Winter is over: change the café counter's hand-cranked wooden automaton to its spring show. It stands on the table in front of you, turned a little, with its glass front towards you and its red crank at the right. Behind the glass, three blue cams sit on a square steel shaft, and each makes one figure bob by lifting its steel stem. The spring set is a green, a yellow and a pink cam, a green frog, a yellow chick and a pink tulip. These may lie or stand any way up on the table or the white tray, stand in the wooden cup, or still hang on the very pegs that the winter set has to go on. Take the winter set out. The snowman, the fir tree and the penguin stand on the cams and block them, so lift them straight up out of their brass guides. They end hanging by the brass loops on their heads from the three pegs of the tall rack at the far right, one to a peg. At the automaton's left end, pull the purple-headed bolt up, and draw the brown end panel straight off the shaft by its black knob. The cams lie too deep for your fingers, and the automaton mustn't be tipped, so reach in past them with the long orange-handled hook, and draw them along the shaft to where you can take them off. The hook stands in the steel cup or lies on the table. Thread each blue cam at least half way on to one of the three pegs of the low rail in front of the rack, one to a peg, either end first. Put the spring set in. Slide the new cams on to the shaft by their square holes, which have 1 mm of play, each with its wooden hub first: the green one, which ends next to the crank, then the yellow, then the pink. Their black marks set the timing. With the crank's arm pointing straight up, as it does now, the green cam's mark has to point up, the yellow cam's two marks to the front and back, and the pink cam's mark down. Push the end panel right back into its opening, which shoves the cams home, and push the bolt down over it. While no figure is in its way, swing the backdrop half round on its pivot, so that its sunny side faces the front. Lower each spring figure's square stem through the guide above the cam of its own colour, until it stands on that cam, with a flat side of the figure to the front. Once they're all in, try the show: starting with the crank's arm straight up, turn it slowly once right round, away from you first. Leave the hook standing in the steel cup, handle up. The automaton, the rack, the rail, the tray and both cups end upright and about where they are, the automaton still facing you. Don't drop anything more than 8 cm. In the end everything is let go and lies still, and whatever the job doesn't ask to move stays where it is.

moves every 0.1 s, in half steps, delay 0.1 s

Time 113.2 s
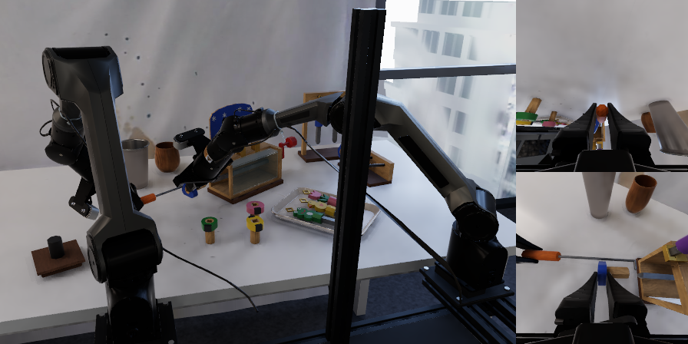C523 R456616494452574547568497574014 L431617475538581545427497568018

R501500496
hold
hold
hold
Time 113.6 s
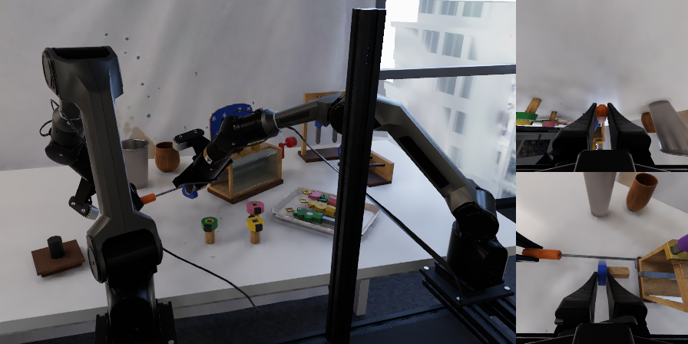C523 R456616494452574547568497574014 L431617475538581545427497568018

R516480485
R531460473
R570454459495496495490 L485470501507504512490
R600448452490492491490 L469438501513508524490
R628458463486490488490 L450404502520514538490
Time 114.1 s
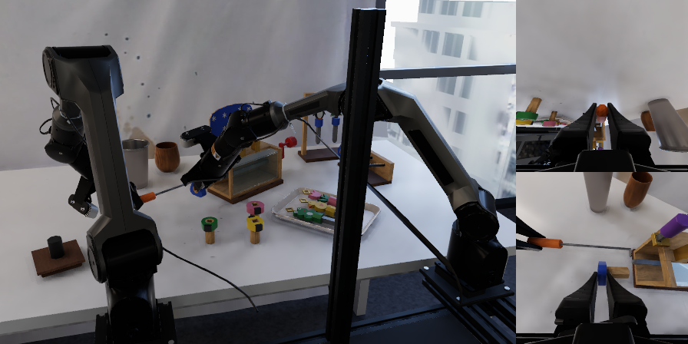C523 R464612489455577545567495574014 L430615475537581546428494569018

R643468479484492490490 L435384505522516546490
R647480515484498496490 L426372509522516555490
R644486541483504502490 L423368510521514557490
R639490565486512507490 L423368512519514558490
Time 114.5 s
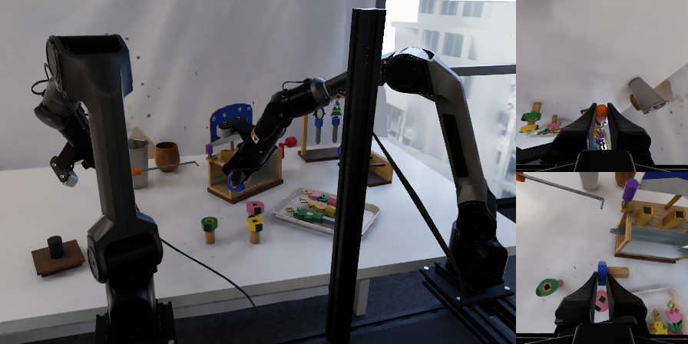C523 R489607486459584537565498576014 L421597476521582553441468574018

R634490576489516510490 L422368516516514560490
R633490578495522511490 L422370524513514563490
R636488576497524512490 L421370530511514564490
R640490569500528510490 L423374545508516568490
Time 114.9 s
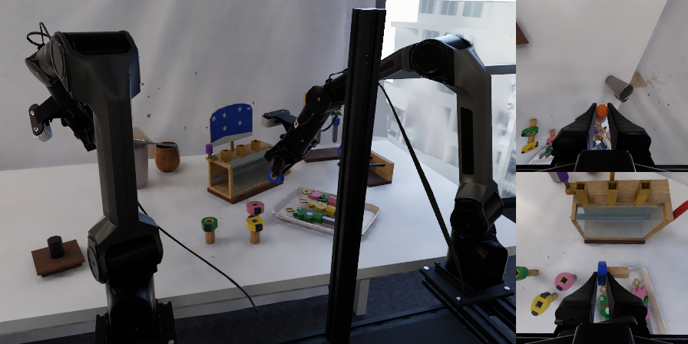C523 R512606498461585535572505569014 L409577478500581559463445575018

R643490564502532509490 L429374557504518569490
R647494556502536509490 L440390576499520572490
R650498551502538507490 L447406590493520572490
R640510559501538504490 L468430607489522571490
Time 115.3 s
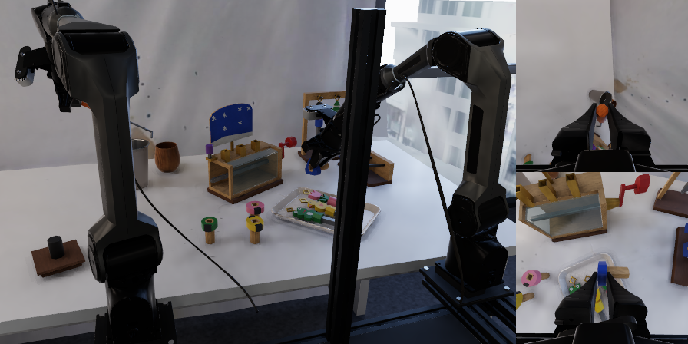C523 R537605508465584540583509555014 L398557488476575562496436577018

R628520566499538504490 L481446619487522571490
R581532582498526501490 L502464618486520567490
R539546592496516501490 L514474612487518563490
R520538579498508501490 L518480587492514550490
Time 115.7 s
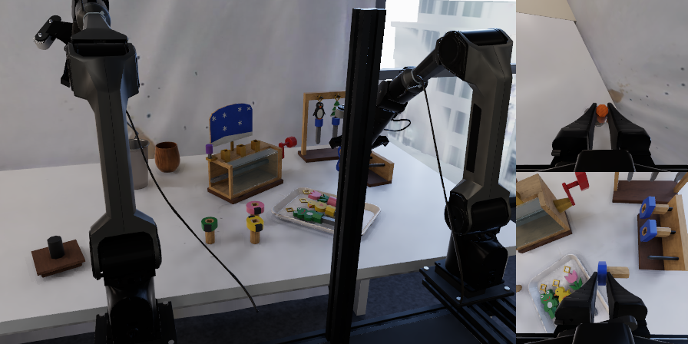C523 R555609519472585545592510538014 L395550507458568560530448580018

R523526559 L517482564495510538490
R528514536 L509484537501504523490
R529508524 L500484518503500513490
R519506513 L495484511504500507490
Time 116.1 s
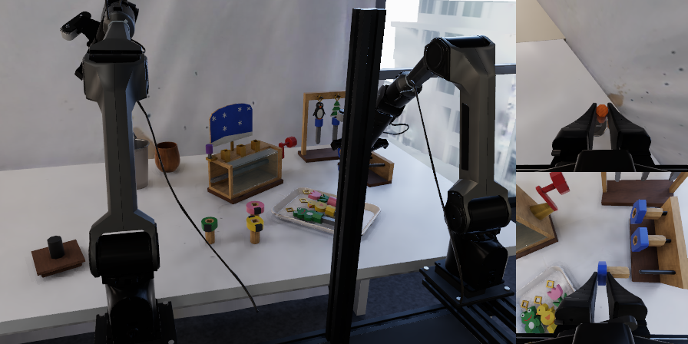C523 R558613528473585545593511536014 L399550516450563559544460580018

R511504507 L496484509505500505490
R503504505 L496486509505500503490
R503504505 L496488507505500503490
R503504505 L496490507
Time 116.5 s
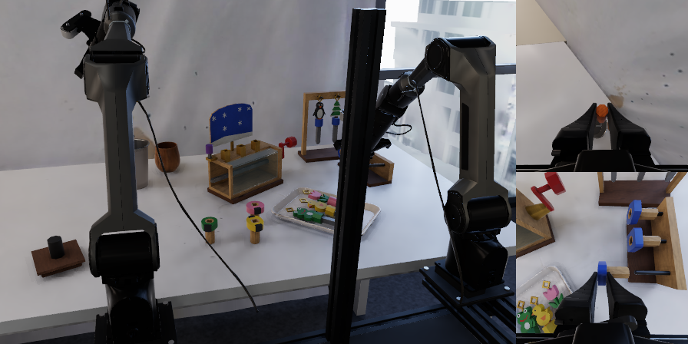C523 R560614529472585545592511537014 L398549517448562559544460580018

R503502503 L499492506
R503502503 L501494506
L501496504
hold
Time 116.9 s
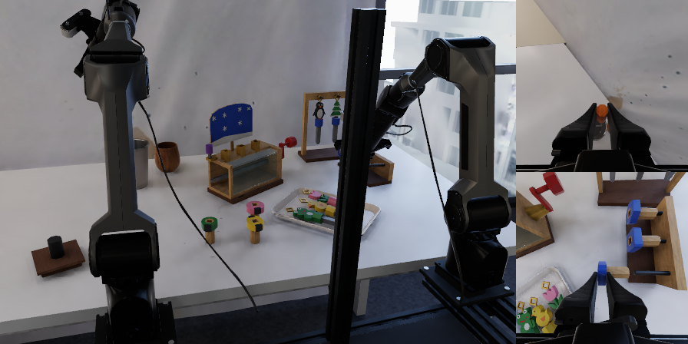C523 R560614530472585545593511536014 L398548517448561560544459580018

hold
hold
hold
R504500501 L500518500
R508502502 L502538500
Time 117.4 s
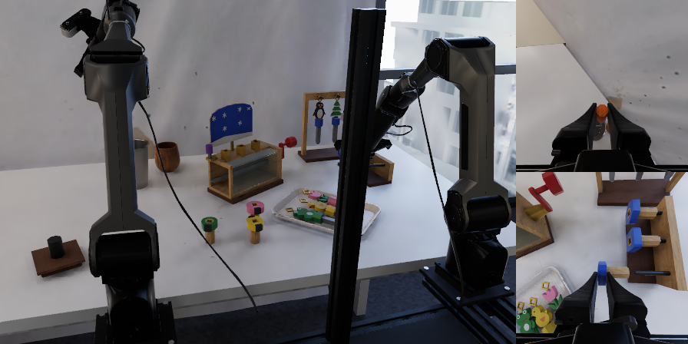C523 R560614530472585545593511536014 L398548517448560560544459580018

R510502502500498498490 L504558501
R512502503 L506566499
R508500502 L506570499
R504500501 L508574500
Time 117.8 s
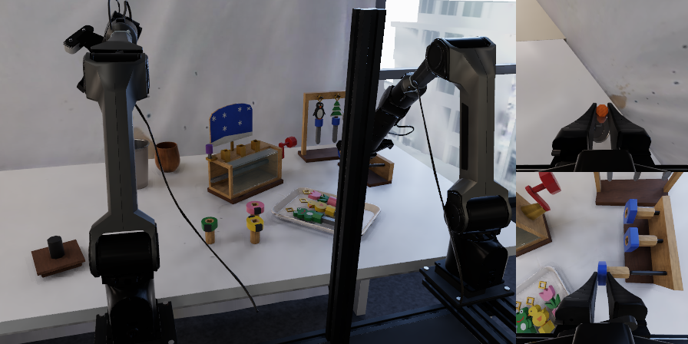C523 R562614530472585545592511536014 L398559518448561560544460580018

L506574501
L506568501
L506546499
R502500500 L504540499
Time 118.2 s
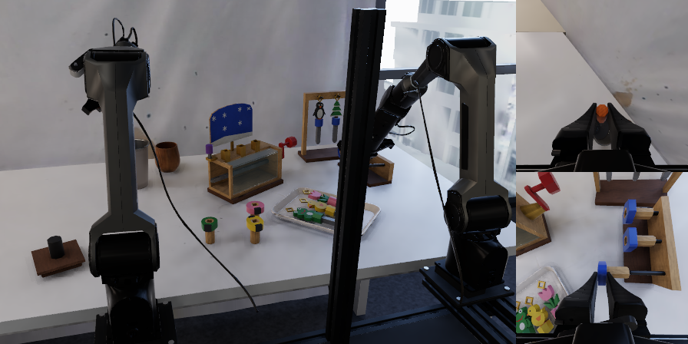C523 R562614530472585545592511537014 L398571518447560560544459580018

L504540499
R504500501 L504540499
L505534497
R504502501 L503530497
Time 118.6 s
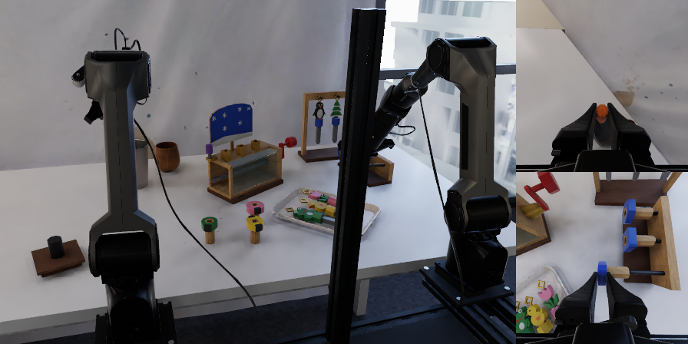C523 R563614530472585545592511537014 L398576518447559561544458579018

R504500501 L503528497
R504500501 L503528497
R504500501 L503530495
R504500501 L503530495494500501490
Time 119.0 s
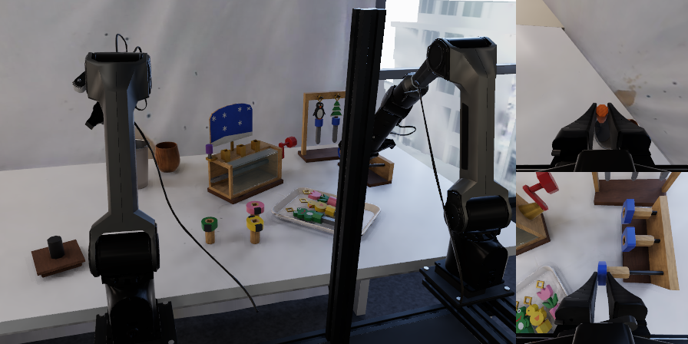C523 R563614530472585545592511537014 L399579519447559561545458579018

L503524495
R503500503 L501518494
R505502503 L501512494
R505500503 L501512494
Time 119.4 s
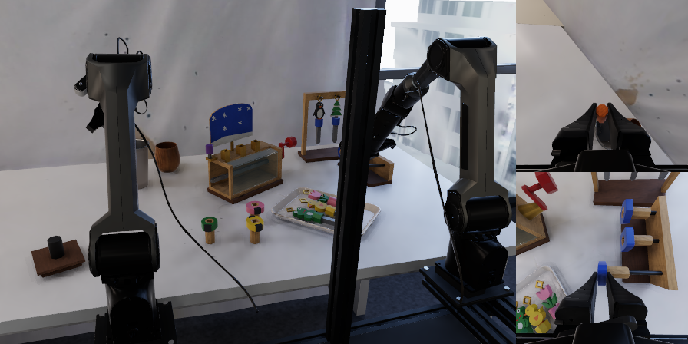C523 R564614531472585545592511537014 L399581519447559561545459579018

L501512494
L501510494
L501510494
L499506494
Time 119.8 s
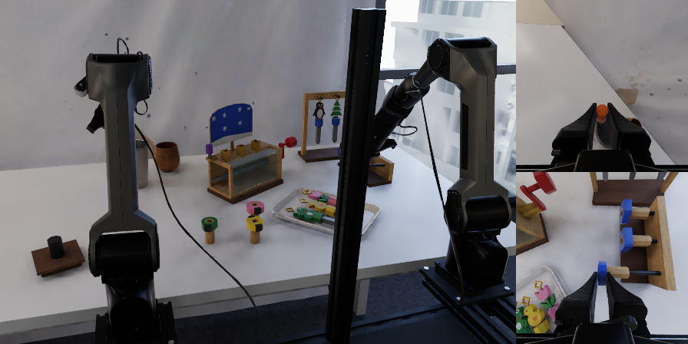C523 R564614531472585545592511537014 L399581519447560561545459579018

L499504496
L499502496
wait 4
R504502501 L498498500500498500530
R506502501 L498498500500498500530
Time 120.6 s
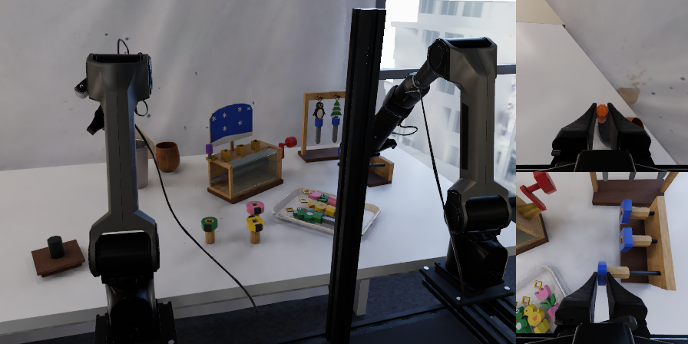C523 R564614531472585545592511537014 L399582518447560560545460580021

R510502502 L509486488500500500522
R509502504502500499490 L521474480
R511502505 L542462463501506496500
R513504505 L558456448501510494500
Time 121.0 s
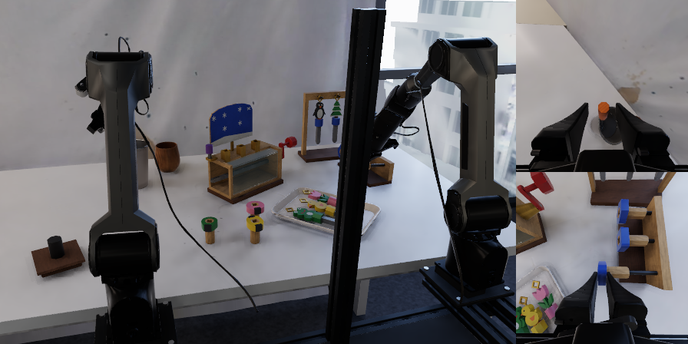C523 R566615531472585545592511537014 L401580516447561559545460580046

R519504507 L584482436504526483514
R522504510 L603510433507542473514
R526504511 L621530435513550470507
R526504511 L627532436521548474500
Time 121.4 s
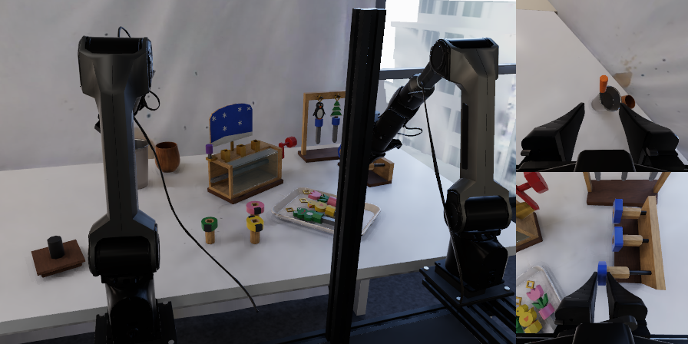C523 R569615533473585546592510537014 L415578504463565567552455572059

R524504510 L621530433525540483500
R524502510 L618526432529534493500
R521502507 L618528430526528502500
R516502504 L608522438525526508500
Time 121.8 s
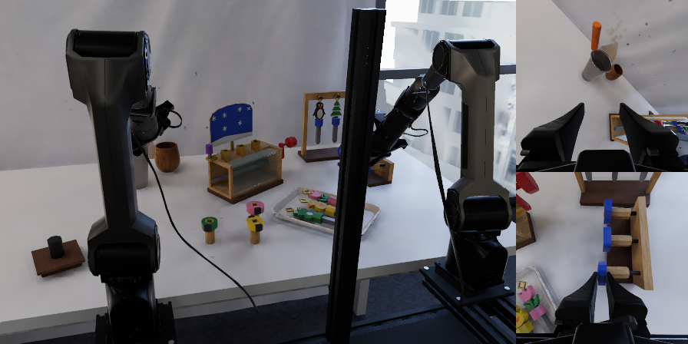C523 R573616535473585546593510537014 L435586491487561578562443554059

R508502502 L571512455518514513500
L564518450512512519500
L574528434510516527500
L584544416503522540500
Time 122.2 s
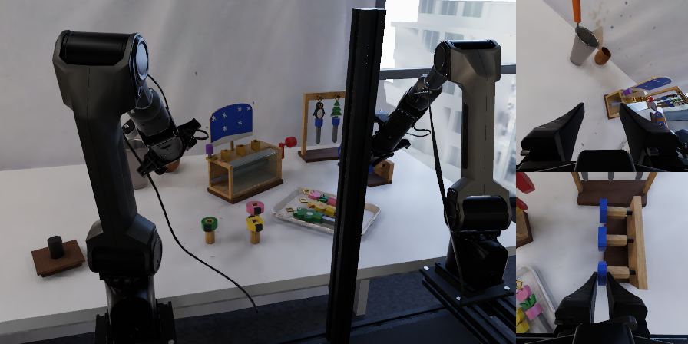C523 R575616535473585546592510537014 L451591481496554584572443541059

L582552407497526547500
R500500500500500500514 L565560403491528555500
R500500500500500500514 L552566397486530558500
R503490495500500500511 L534566403484532558500
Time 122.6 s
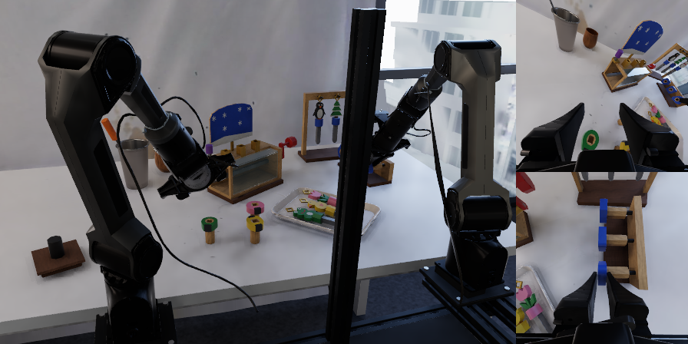C523 R575616535473585546592510537020 L467600465499556583590465525059

R507480489 L518568410482532555500
R511466482 L505558429485526544500
R514454477 L499546446488520532500
R512456474 L493526471493510519500
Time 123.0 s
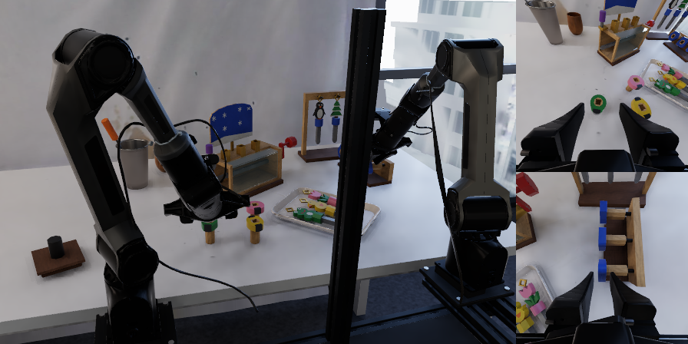C523 R575613534472584546592511537026 L472609451500563578599491508059

R512466474 L489512487497502512500
R507480481 L488504497501498506500
R505490487 L488504499501498506500
R504496491 L487502501503498505500
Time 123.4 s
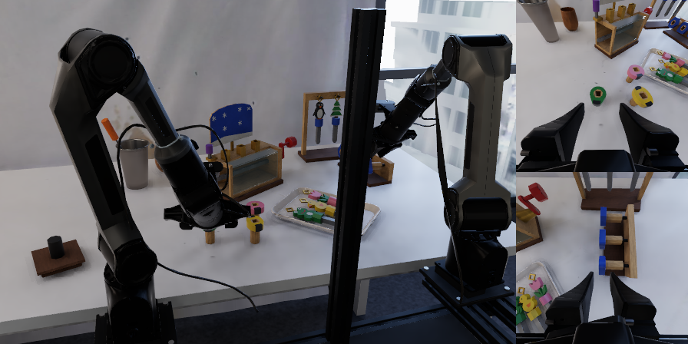C523 R577608532472584546592511537026 L473611449500565576600496504059

R504496493 L487502501501498504500
R502496492 L491502502
R502496492 L496500501
R501498494
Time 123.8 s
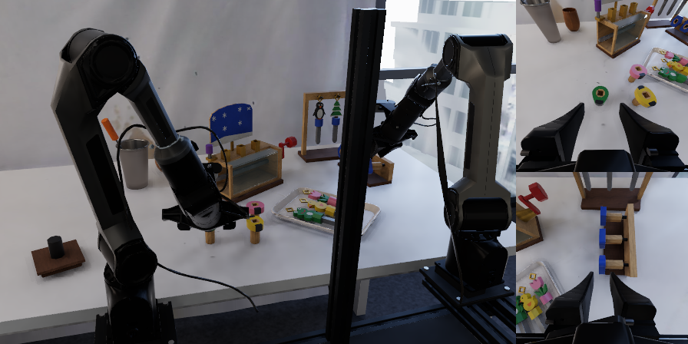C523 R577608531472584546592511537026 L472612449499565576600497504059

R501500496
hold
hold
hold
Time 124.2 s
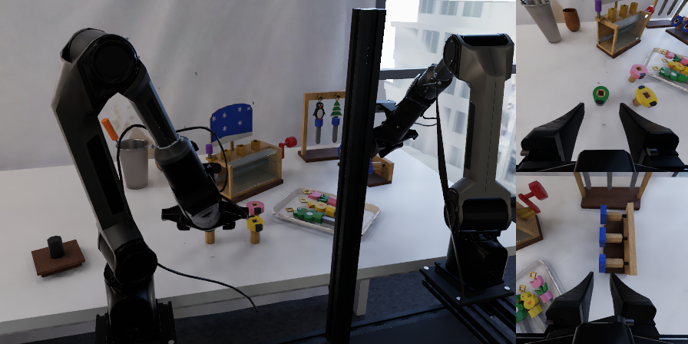C523 R577607531472585546592510537026 L471612449498565576600498504059

hold
L497504512502504500500
L497508520502508500500
L497514528502512500500
L501520531500514498500
L503526532499512498500
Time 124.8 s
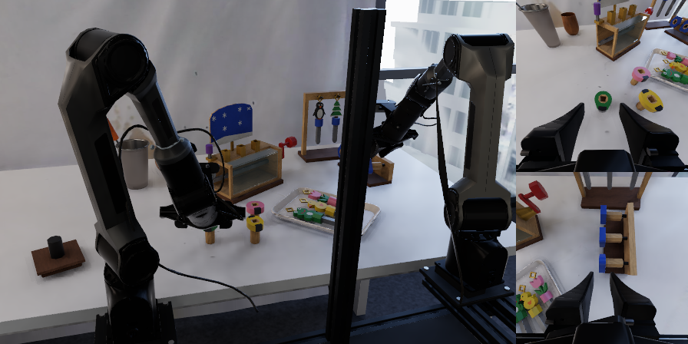C523 R577607531472585546592510537026 L470612453500563578600499501059

L506530532499508498500
L508528527
L507518529
L508508527
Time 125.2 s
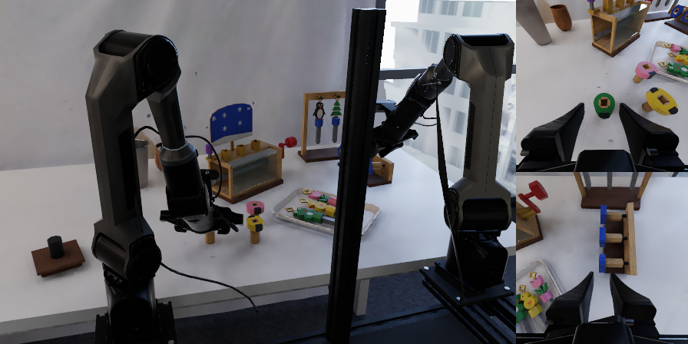C523 R577608531472585546592510537026 L469618457503565576600500496059

L507502522
L506498516
L505496512
L505496512
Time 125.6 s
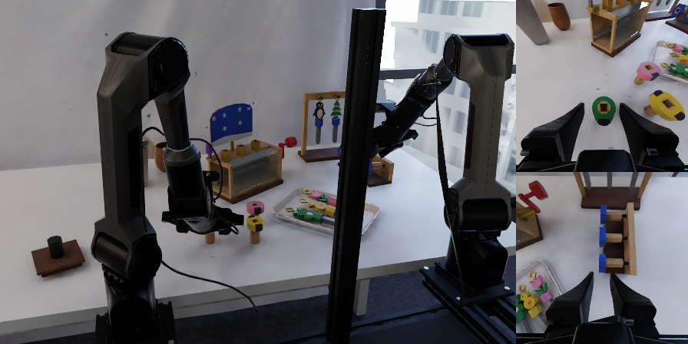C523 R577608531472585546592510537026 L470619459504565576600500495059

L504494509
L504496507503498497460
L501498504500500498460
L501498502500500498460
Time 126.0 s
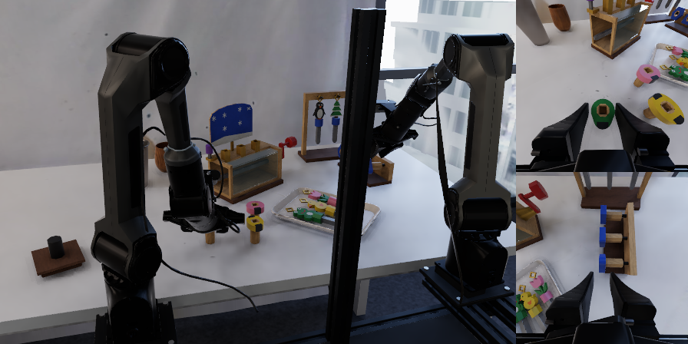C523 R577608531472585546592510537026 L470619460504564577600499496040

L502500500500500500466
L502500500500500500466
L500500500500500500466
L498484500
L499470498
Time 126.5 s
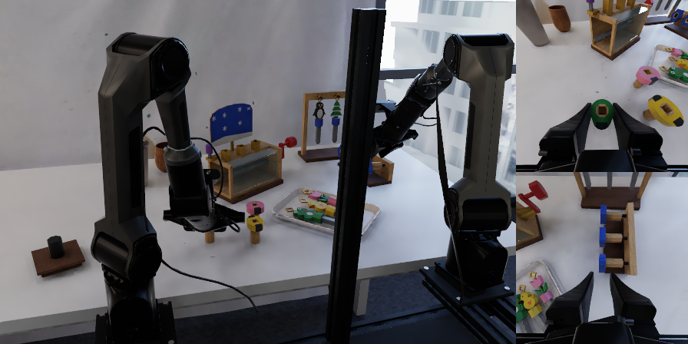C523 R577608531472585546592510537026 L470619460504563577600498496035

L497460503496492493490
L492460508492482484490
L486478517486466466490
L482494524480454454490
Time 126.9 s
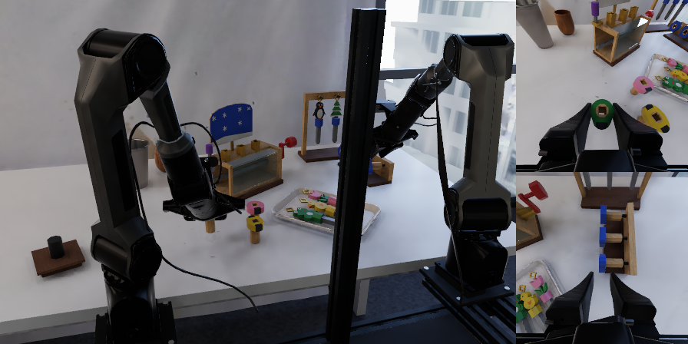C523 R577608531472585546592510537026 L470613461503564577600492502035

L479504528479446443490
L480506530479444441490
L480508530480442439490
L482510531480442439490
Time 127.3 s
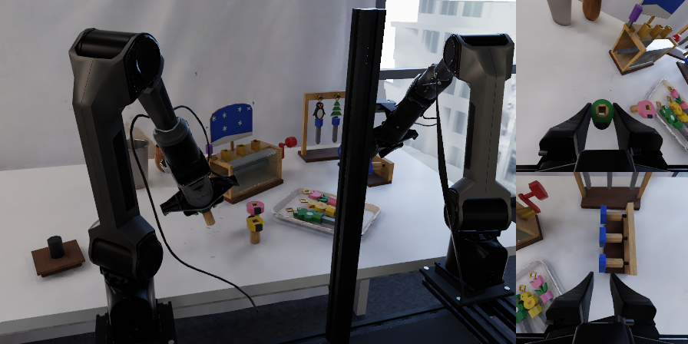C523 R577608531472585546592510537026 L467613466501571570588466533035

L482512531480442439490
L484512531480442439490
L484512531480444439490
L486510532478444437490
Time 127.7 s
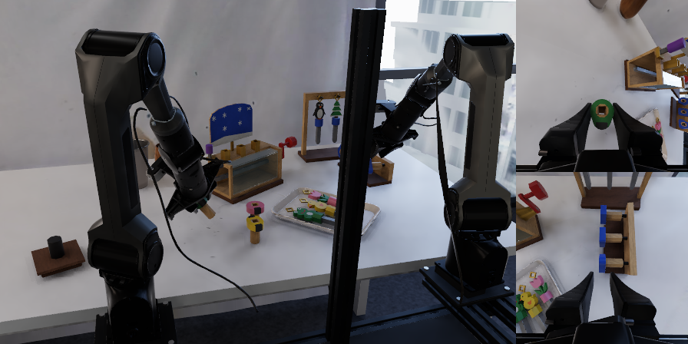C523 R577608531472585546592510537026 L464614472503577563557447563035

L486510532478444437490
L488508532478446437490
L488508532478446437490
L488506532478448437490
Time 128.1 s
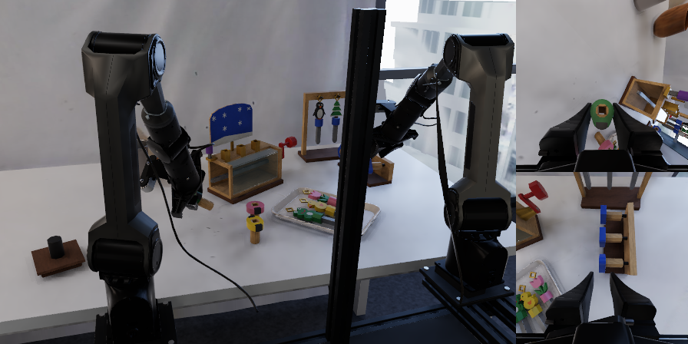C523 R577608531472585546592510537027 L462616478510582557512442581035

L488506532476450437490
L488506534477448435490
L490504534475448434490
L490504534475450434490
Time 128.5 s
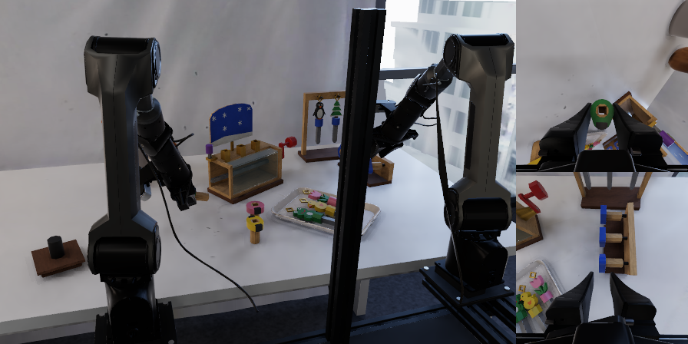C523 R577608531472585546592510537027 L459617484521583552469455584035

L491502535475452432490
L491500537473454432490
L504498536479466443490
L519496533484476457490
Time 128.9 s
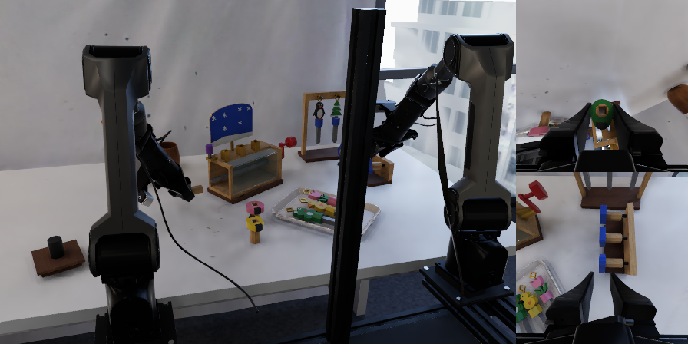C523 R577608531472585546592510537027 L457617491535580548435483574035

L529496526492488475490
L530494522496496485490
L524494512498500491490
L521494505499502494490
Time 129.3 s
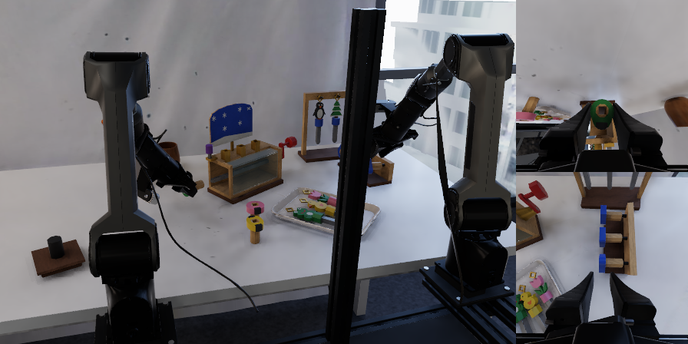C523 R577608531472585546592510537027 L458617496540578548427495568035

L517496498
L515496497
L515496497
L513496497
L513496497
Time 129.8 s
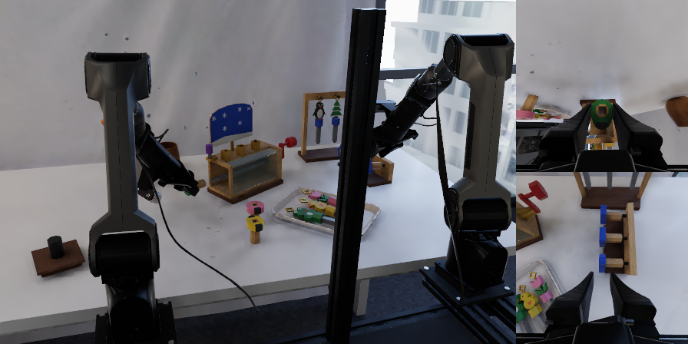C523 R577608531472585546592510537027 L459617497541578548427496569035

L509498498
L504498499
hold
hold
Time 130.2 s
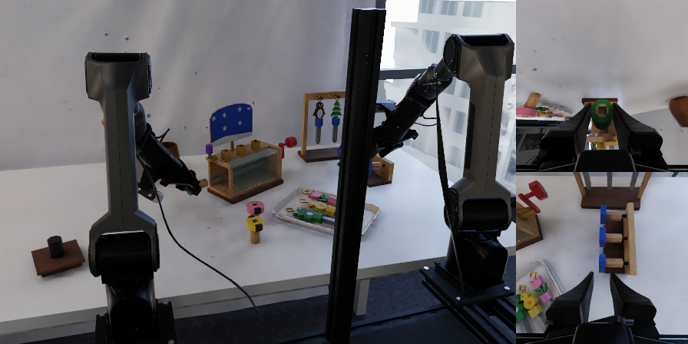C523 R577608531472585546592510537027 L460616496542577548428497569035

hold
L503500503500502498490
L507498504499504494490
L509498506500508492490
L510498509500510490490
L507498506501506494490
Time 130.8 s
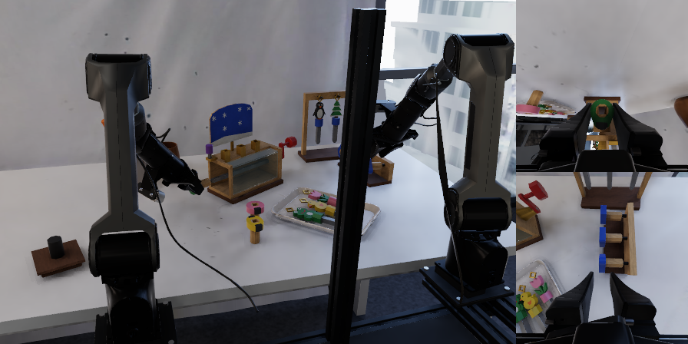C523 R577608531472585546592510537027 L462616497547576546430500571035

hold
L493500502
L491500502
L495500503
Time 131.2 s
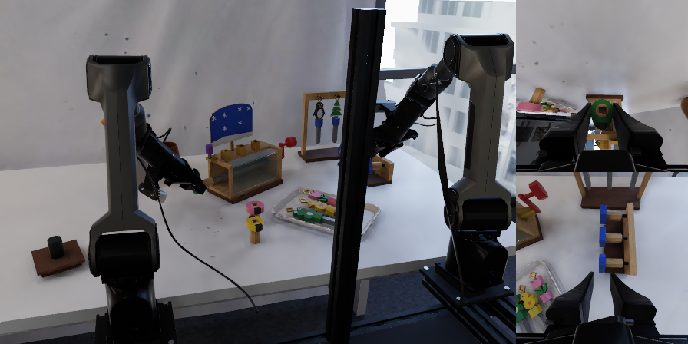C523 R577608531472585546592510537027 L464616497549575545432501573035

L499502504
L502500507
L504500507
L506500510
L506500508
